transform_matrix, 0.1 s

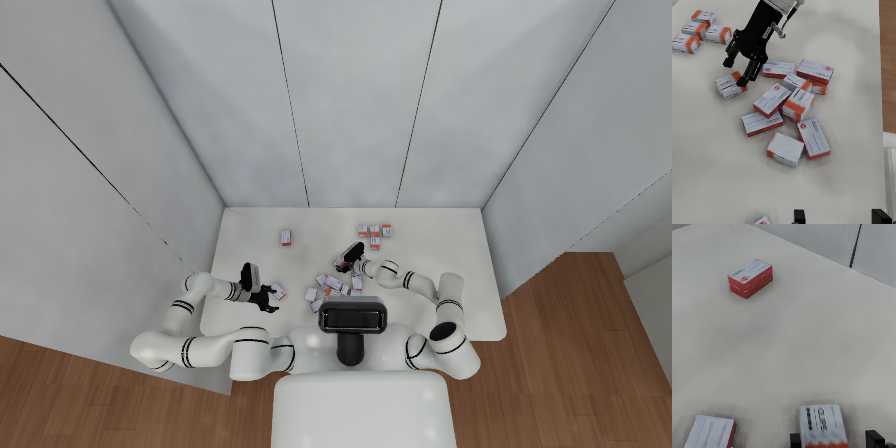R 434 8 42, 46 45 -77, 70 -71 0, 57. L 241 267 159, 12 -53 -84, -98 -21 0, 58. Camera -159 16 1396, 50 2 -87, -1 -100 -2
right matrix: 0.546 0.703 0.456 0.434 0.543 -0.712 0.446 0.008 0.638 0.004 -0.770 0.042; gripper: 0.057
left matrix: 0.176 -0.978 0.115 0.241 -0.819 -0.211 -0.534 0.267 0.546 0.000 -0.838 0.159; gripper: 0.058

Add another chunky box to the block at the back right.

right matrix: 0.541 0.708 0.454 0.442 0.544 -0.706 0.453 0.021 0.641 0.002 -0.767 0.031; gripper: 0.059
left matrix: 0.177 -0.977 0.116 0.241 -0.819 -0.211 -0.533 0.267 0.545 0.000 -0.838 0.159; gripper: 0.059
